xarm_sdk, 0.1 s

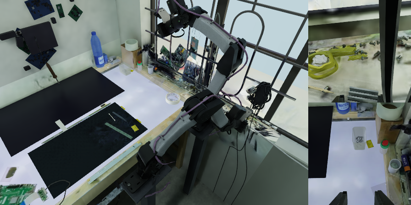R 368 -220 406, 81 0 -58, 1 -100 1, 20. L -144 -382 10, -15 -86 -49, -99 17 0, 23. Camera -330 493 856, 52 -51 -69, -70 -72 0
right.set_servo_cartesian([368.3, -220.2, 406.4, 179.4, -54.5, 1.0])
right.set_gripper_position(186)
left.set_servo_cartesian([-144.3, -382.1, 10.0, 179.7, -60.3, -99.3])
left.set_gripper_position(215)

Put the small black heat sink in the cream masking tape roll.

right.set_servo_cartesian([368.2, -220.2, 406.6, 179.4, -54.5, 0.9])
right.set_gripper_position(187)
left.set_servo_cartesian([-144.3, -384.0, 19.9, 180.3, -61.7, -99.8])
left.set_gripper_position(149)
